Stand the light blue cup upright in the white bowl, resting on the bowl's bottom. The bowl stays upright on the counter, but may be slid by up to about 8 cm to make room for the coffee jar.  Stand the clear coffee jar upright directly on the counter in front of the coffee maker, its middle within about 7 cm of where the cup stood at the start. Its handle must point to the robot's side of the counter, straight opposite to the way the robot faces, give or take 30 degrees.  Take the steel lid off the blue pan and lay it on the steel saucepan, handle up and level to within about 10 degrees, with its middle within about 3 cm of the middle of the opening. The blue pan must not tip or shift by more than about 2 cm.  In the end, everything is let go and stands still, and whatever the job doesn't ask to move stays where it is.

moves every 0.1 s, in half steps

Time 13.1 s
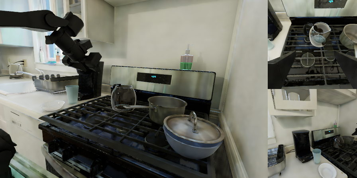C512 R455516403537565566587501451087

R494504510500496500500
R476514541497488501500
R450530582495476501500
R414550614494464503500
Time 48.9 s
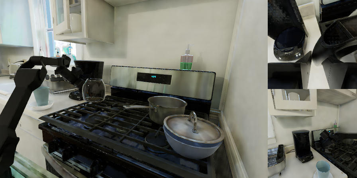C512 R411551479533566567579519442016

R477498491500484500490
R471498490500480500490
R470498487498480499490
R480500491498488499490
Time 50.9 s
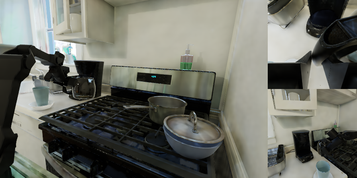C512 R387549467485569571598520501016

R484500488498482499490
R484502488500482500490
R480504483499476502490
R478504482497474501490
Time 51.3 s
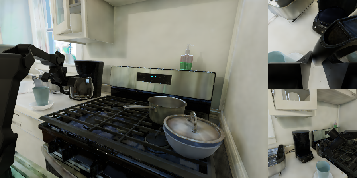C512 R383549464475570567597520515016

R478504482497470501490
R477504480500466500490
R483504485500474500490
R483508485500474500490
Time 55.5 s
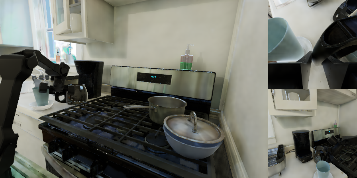C512 R376563458452569554584519550016

R498502499500500500524
R500502500499500502521
R500496504
R499496502
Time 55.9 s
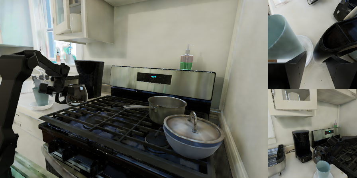C512 R376564457452570553585521549038

hold
R501496503
hold
R506490494
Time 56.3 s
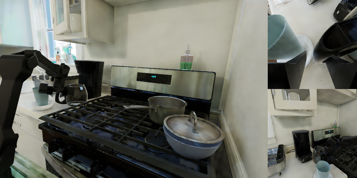C512 R376564457452570553585521549038

R511484486503504499500
R514480480
R517472482503506499500
R515470483
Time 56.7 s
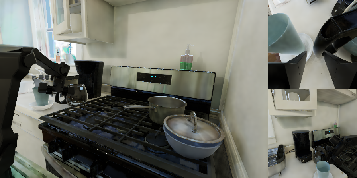C512 R379563453453570553586522546038

R517474482503506499500
R516474484503506499500
R516474481503506499500
R512478488
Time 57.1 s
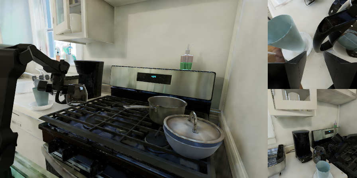C512 R382559450455571555587522543038

R505484496
R503490502
R501490503
R501490503
R502492501
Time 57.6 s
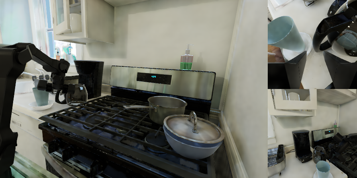C512 R382558449456570556588521543038

R500494500
hold
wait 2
R510498503500502500500
R539494509500510500500
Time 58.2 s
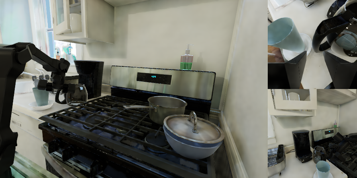C512 R383557450456570556588521543038

R581486513499522497500
R624478515499534495500
R661468511499542495500
R691464499499550495500
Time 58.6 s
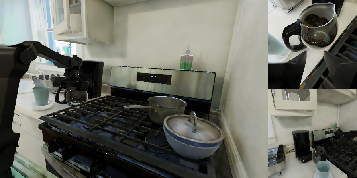C512 R411553452473572565596518519038

R715458478499558495500
R734454454497564494500
R741450426495568492500
R740446396495570492500
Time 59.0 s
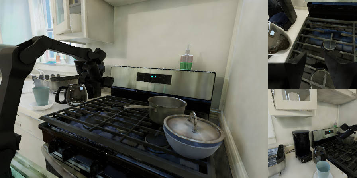C512 R458543442507574567596513475038

R731446364497572494500
R716446339495574492500
R691448318494572494500
R661448305494570494500
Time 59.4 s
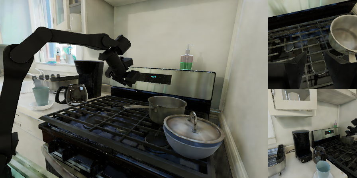C512 R501532408542575551572507431038

R631452301495566497500
R600454306495562497500
R574458319495556497500
R550464341495548497500
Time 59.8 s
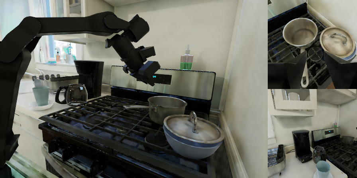C512 R521523370561575527538502407038

R531472369497538498500
R517480403497528498500
R509488445498516499500
R503494479
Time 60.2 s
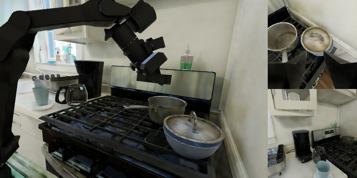C512 R524520353565574514521500402038

R500498496
hold
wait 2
R505504503503502499500
R519514507506508497500
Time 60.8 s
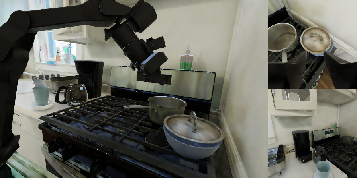C512 R525520353566574514520501402038

R538526511513516494500
R554540515518522492500
R564550517524528491500
R566554518528530488500
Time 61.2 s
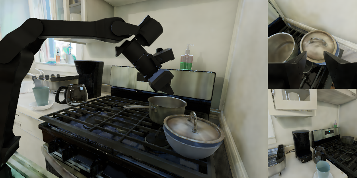C512 R536528356572568513504514401038

R563558519530532488500
R554560518532530489500
R545554515530528488500
R534546513527522490500
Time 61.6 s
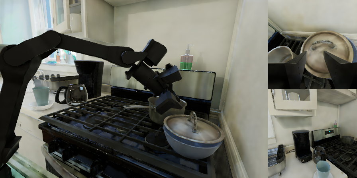C512 R546540359580559510486534407038

R525534508521518492500
R513522505514510496500
R504508500505504499500
hold
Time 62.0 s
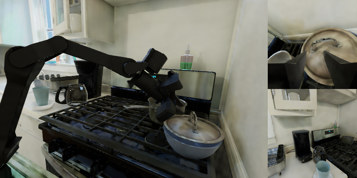C512 R548544360582556509481542411038

hold
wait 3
R509506501500500500493
R518512501500500500493
R521514501
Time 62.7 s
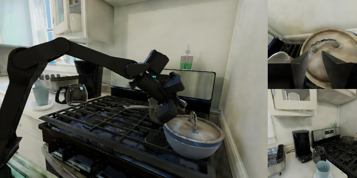C512 R550545360582556509481542411031

R518510501
R518508501
R516510500
R512508500
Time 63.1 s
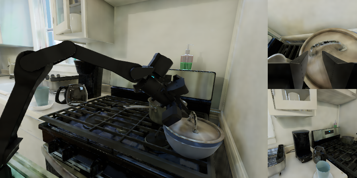C512 R553548360582556509481542411030

R511506502
R512504500
R511506502
R510506499
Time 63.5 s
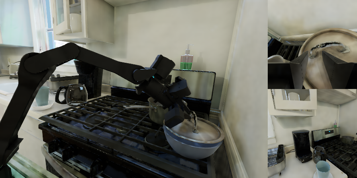C512 R555549360582556509481542411030

R508506498
R507504500
R509504501
R509504501
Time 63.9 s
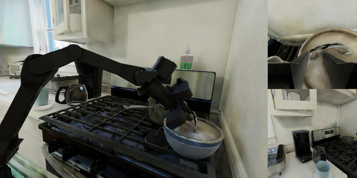C512 R557550360582556509481542411031

R509504501
R508504498
R507504500
R509504501
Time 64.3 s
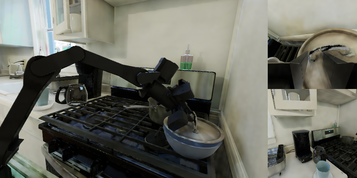C512 R558551360582556509481542411030

R509504501
R507504500
R505502499
R502500501
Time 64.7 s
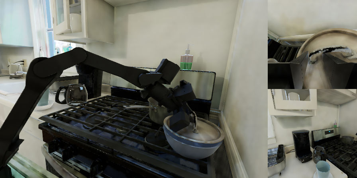C512 R559552360582556509481542411030

hold
hold
hold
R500498500500502500470
R500502500500502500470
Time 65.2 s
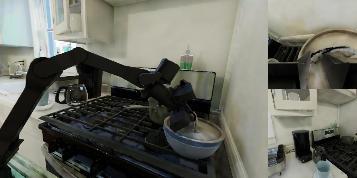C512 R559551360582556509481542411019

R499502497500500500481
R501500498500500500483
R500502500500500500483
R500500500498500499483
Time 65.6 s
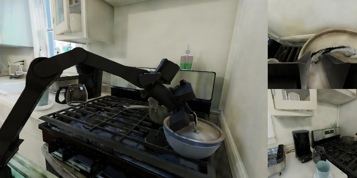C512 R559551361582556509481542411018

R501490498
R500476500
R500468500
R500464500501500498484
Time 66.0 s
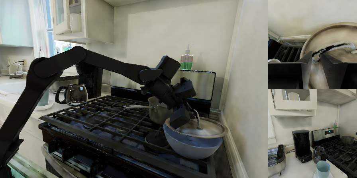C512 R559549360582557508480541411014

R500462500501500498486
R502472501501500498487
R501470503501500498487
R501466503
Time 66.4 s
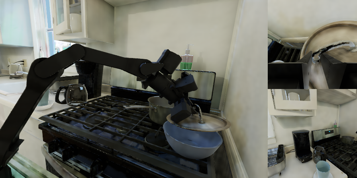C512 R559544360581558508480541411014

R500464500
R500462500
R500462500
R500474500
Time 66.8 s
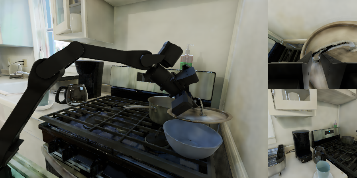C512 R559538360581557508480541411014

R500486500
R502494501
R502494501
R500492500
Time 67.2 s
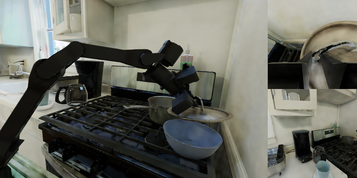C512 R560538360581557508480541411014

R500492500
R500494500
R500496500
hold
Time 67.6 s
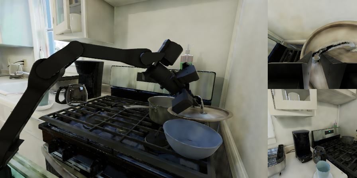C512 R560537360582557508480541411014

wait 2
R499498534503494499490
R489494614510480499490
R467492706519462500490
R440492755522452502490
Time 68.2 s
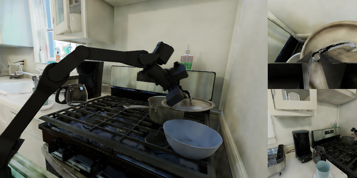C512 R557536380581555521491547412014

R425492737520454502490
R440494657512470503490
R471498564506488501490
R498500508
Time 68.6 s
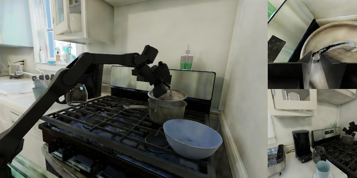C512 R545535415572553545510556417014

R502502497
hold
hold
hold
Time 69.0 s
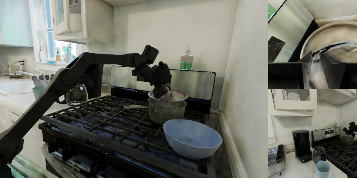C512 R546536415572553544509556418014

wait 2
R500506500499500502490
R502514501498500503490
R502516501498500503490
R501516503498500503490
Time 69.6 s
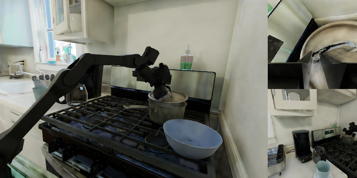C512 R546537415571555544509555417014

R499516502498500503490
R499512502498500503490
R500510500
R502510501498500503490
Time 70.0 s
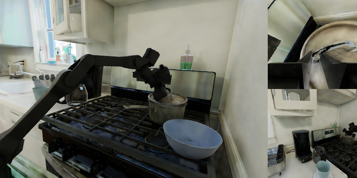C512 R546540415570557543507554416014

R500512500
R501510503
R501510503499498502490
R500510500498498503490
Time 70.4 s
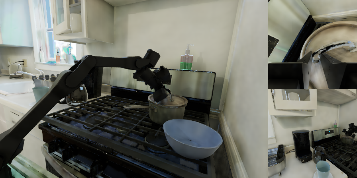C512 R546541415570558542507554416014

R500510500
R499510502498500503490
R501510503
R501510503
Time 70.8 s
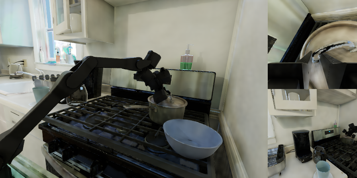C512 R546543414568559542506553415014

R500506500
R500504500
R500506500
R500506500
R499506502
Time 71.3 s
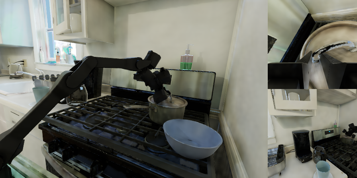C512 R546543414569559542506553415014

R499504502
R500504500
R499504502
hold
R500502500500500500518
R500502500500500500518
R500504500500500500517
hold
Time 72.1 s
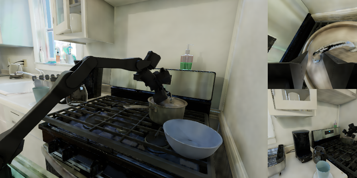C512 R546544415569559542506553415031

hold
hold
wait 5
R491488495
R466464480
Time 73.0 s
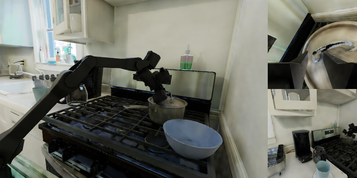C512 R545543414568560542506553415031

R433436460
R409422446
R401430439499500502500
R412448441
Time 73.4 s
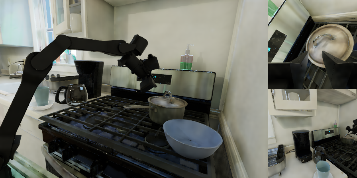C512 R530529405568559542506553415031

R438470459
R473490482
R496498495
hold
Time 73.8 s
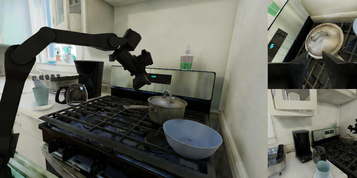C512 R522525400568560542506553415031

hold
hold
hold
hold
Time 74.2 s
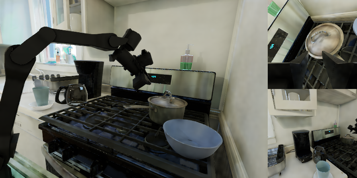C512 R522525400568560542506553415031

hold
hold
hold
hold
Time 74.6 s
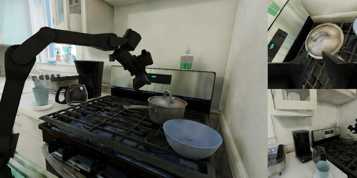C512 R522525400568560542506553415031

hold
hold
hold
hold
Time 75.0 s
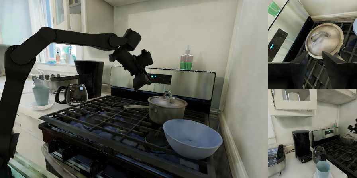C512 R522525400568560542506553415031

done
